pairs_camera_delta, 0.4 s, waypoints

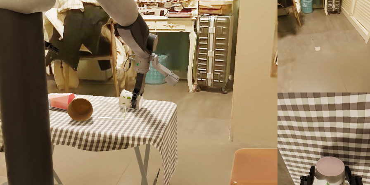R -7 33 1414, -15 83 53, -34 46 -82, 59. L -393 -182 1585, 31 34 89, 92 13 -37, 70. Camera 456, 0 -96 -28

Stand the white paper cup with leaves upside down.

R: position x=-6 y=+7 z=-12 rotation rx=+1.9 ry=+11.1 rz=+13.5 grip=-3
